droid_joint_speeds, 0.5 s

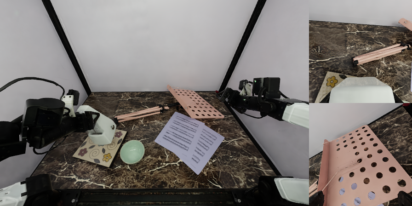R joints 2 69 48 -10 -12 29, 383 -368 205, 83 19 -53, -13 -85 -51, 95. L joints -46 43 42 -32 -31 -29, 242 273 237, 87 -17 -47, -10 -98 15, 60. Camera -86 1 580, 76 1 -65, 0 -100 -1

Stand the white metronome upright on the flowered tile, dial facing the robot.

[0.00, 0.00, 0.00, 0.00, 0.00, 0.00, 0.00, -0.01, 0.02, -0.13, 0.01, 0.00, 0.00, 0.44]
